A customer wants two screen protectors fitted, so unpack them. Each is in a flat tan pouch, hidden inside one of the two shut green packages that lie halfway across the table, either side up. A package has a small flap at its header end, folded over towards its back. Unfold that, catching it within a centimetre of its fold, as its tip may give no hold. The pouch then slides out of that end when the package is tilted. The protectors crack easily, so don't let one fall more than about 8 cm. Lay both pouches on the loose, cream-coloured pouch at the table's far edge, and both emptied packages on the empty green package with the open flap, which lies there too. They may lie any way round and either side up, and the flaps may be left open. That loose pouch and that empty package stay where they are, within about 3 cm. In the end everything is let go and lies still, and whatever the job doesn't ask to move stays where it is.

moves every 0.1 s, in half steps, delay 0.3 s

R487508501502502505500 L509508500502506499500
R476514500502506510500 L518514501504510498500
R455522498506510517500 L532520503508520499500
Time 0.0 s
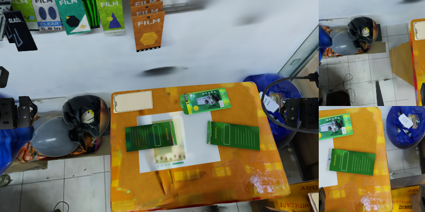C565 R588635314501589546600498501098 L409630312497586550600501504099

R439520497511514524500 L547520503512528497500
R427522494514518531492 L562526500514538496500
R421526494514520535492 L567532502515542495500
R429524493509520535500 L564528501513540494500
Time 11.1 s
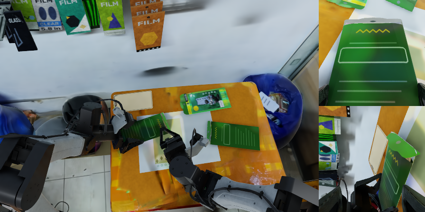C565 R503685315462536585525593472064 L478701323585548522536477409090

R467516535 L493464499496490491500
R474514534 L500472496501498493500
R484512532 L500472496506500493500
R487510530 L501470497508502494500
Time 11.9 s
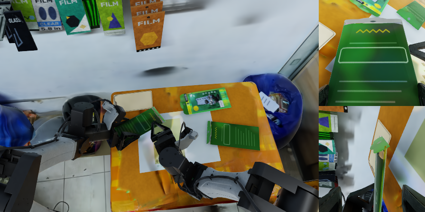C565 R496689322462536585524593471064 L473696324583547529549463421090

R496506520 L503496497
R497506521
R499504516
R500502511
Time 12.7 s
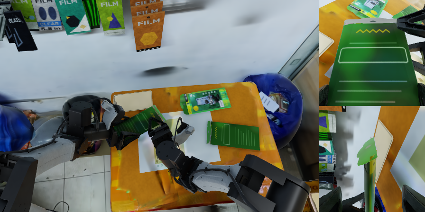C565 R494691326461536585525593471064 L474693324584545530548464420090

R502502504
hold
hold
hold
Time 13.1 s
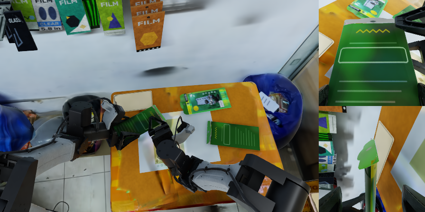C565 R494691327462536585525593471064 L474693324584545530547465419090

R506498504500502500500
R513496505501504502500
R511496506501504502460
R509498500500504500460
R505500498500502500468
R505500498500502500485
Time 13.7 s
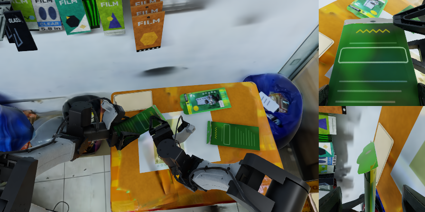C565 R495691328462536585524593471053 L474693324584545530547465419090

R505500498500502500494
R505500498
R505500498
R505500498
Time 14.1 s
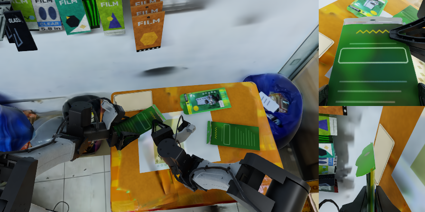C565 R495691328462536585524593472010 L474693324584545530547465419091

R516500506
R526500514
R538500520
R545500526
R544500524500504496500
R542498520502504495500
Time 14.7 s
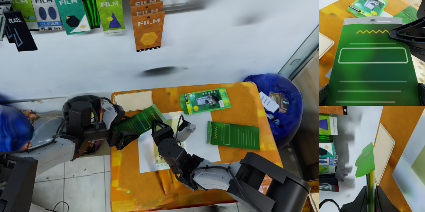C565 R495691328461536585523593472010 L474693324584545530548465419091

R538496516502504495500
R538496516503504497500
R534496513503506497500
R534498513503506497500
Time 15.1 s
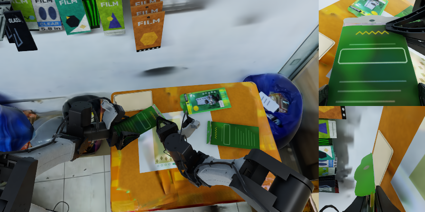C565 R499691331460536584523593471010 L474693324584545530548465419091

R534498513503506497500
R534498511
R528498509
R525498506
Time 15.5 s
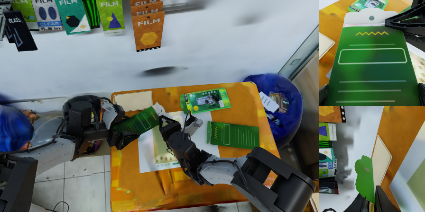C565 R501692333461536585523593471010 L474693324584545530548465419091

R520496504
R513494500
R508494499
R508494499
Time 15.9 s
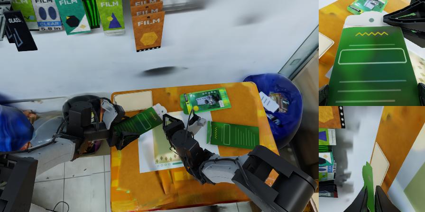C565 R504692334463537585524593471010 L474693324584545530547465419091

R506492499
R503492501
R500492500
R500496500
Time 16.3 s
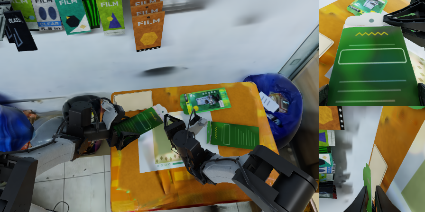C565 R505693334463537585524592471010 L474693324584545530547465419091

hold
hold
hold
R500498500500500500495
